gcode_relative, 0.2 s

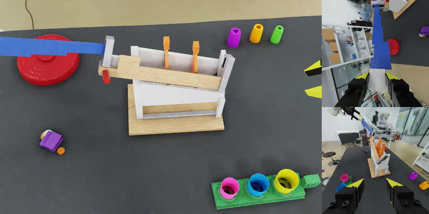R 595 -274 226, 19 77 -61, 97 -24 0, 46. L 608 428 379, 87 3 -50, -49 25 -84, 36. Camera 182 68 842, 52 -3 -85, -7 -100 0

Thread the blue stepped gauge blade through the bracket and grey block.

T1 G91 G1 X0.0 Y0.0 Z0.0 A0.0 B0.0 C0.0 S45.5
T2 G91 G1 X6.1 Y1.8 Z-1.7 A-0.4 B0.2 C-1.2 S23.4
